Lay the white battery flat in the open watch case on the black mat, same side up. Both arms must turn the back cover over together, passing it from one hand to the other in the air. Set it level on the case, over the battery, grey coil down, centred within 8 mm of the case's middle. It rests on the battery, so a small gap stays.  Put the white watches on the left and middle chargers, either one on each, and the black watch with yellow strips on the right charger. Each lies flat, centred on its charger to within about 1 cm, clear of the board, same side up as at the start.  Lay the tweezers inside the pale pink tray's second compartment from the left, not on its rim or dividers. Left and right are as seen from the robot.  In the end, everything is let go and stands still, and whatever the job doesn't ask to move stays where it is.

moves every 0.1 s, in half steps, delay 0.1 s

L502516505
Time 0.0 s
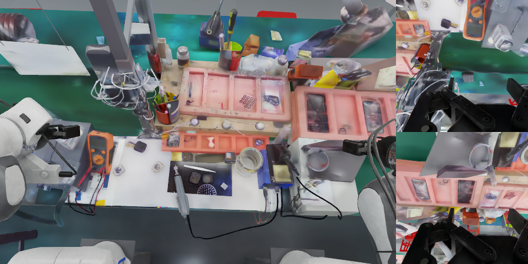C567 R614669315504587550400503503088e590627165 L409667322504586550400503503087e418627171

L503532511
L507566524497492498500
L510594540494484494500
L514630553487472490500
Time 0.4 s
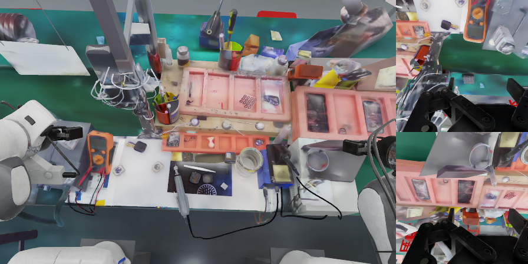C567 R614669315504587550400503503088e590627165 L410674323504587549400504501087e418624173

L516656562483464489500
L519674561478454486500
L519682556475446484500
L521686541470434484500
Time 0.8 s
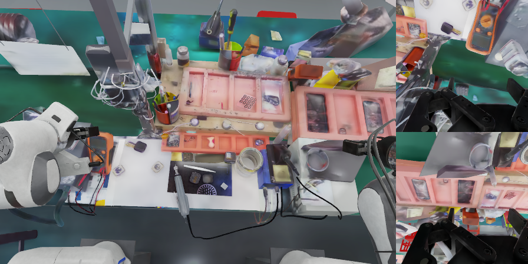C567 R614669315504587550400503503088e590627165 L413693328502590544402509485087e420615184

L522688530468426484500
L526684507467420486494
L532678488468416487494
L535668467474420490495
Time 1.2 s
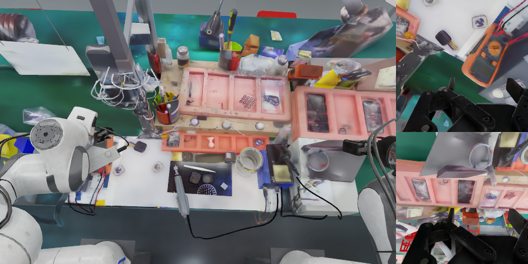C567 R614669315504587550400503503088e590627165 L416723328494596526417510445081e426602211

L537660454477428492500
L531644453485440494500
L522632460488452498500
L515612474492462498500
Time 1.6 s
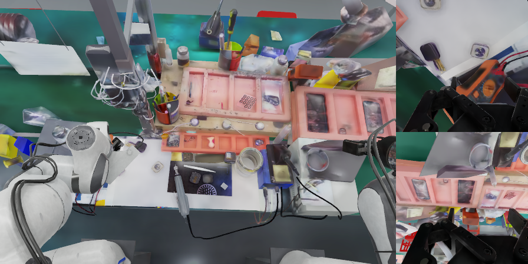C567 R614669315504587550400503503088e590627165 L421743321490599513438504422081e429599230

L512596486493470496500
L514580499496476495500
L515566510498480492500
L516554520500484491500
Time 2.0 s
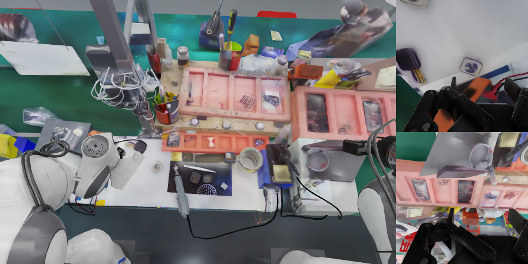C567 R614669315504587550400503503088e590627165 L420756315485599507449499414081e425600247

L517546523500488491500
L515538522500492491500
L510534519499494493500
L503528515
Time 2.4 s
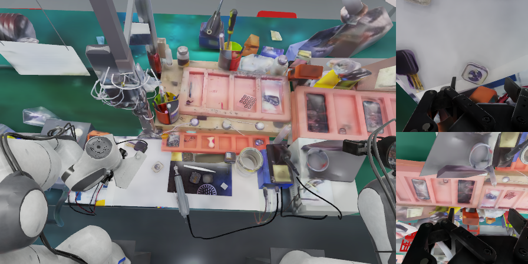C567 R614669315504587550400503503088e590627165 L422762316488599507454500411081e415602257

L501524514
L502516513
L503510511
L503506511
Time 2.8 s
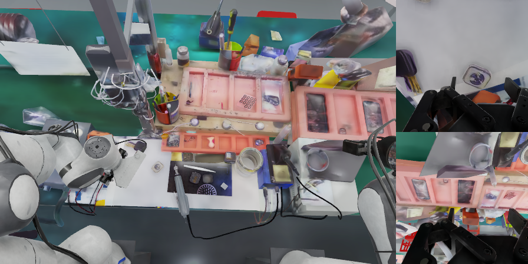C567 R614669315504587550400503503088e590627165 L421765317490599506455501411081e410604261

L503504511
L501502510
L501502510
L502502505
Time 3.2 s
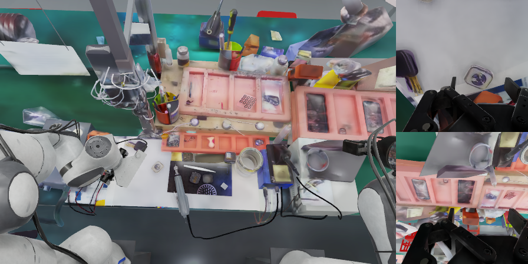C567 R614669315504587550400503503088e590627165 L422765318489599506455501411081e409605262

hold
hold
hold
hold
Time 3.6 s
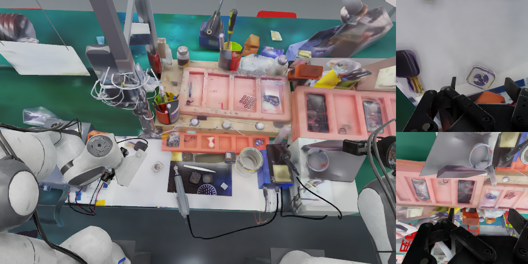C567 R614669315504587550400503503088e590627165 L422766318489599506455501411081e409605263

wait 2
L498508499
L498514499
L500518500
L503520502
